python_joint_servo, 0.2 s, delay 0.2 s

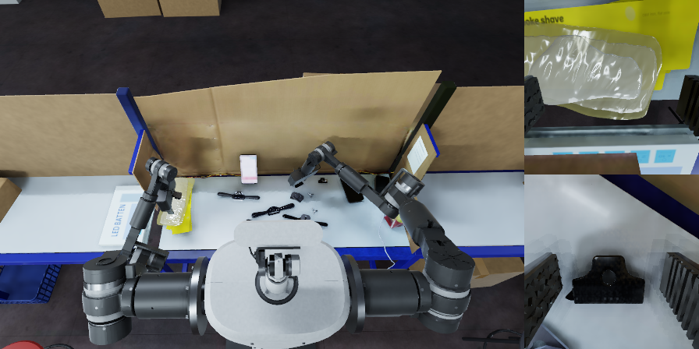R joints -35 82 32 -55 46 72 7, 640 -148 20, 23 13 -96, 51 -86 0, 59. L joints 49 79 -65 -91 -29 124 60, 474 426 114, -2 1 -100, -100 1 2, 80. Camera -171 21 1281, 56 1 -83, -1 -100 -2
right.servo_j([-0.617, 1.429, 0.551, -0.954, 0.797, 1.263, 0.118])
right.gripper.move(0.059)
left.servo_j([0.852, 1.382, -1.133, -1.590, -0.513, 2.172, 1.055])
left.gripper.move(0.080)

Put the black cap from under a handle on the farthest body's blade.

right.servo_j([-0.617, 1.440, 0.551, -0.938, 0.792, 1.259, 0.118])
right.gripper.move(0.054)
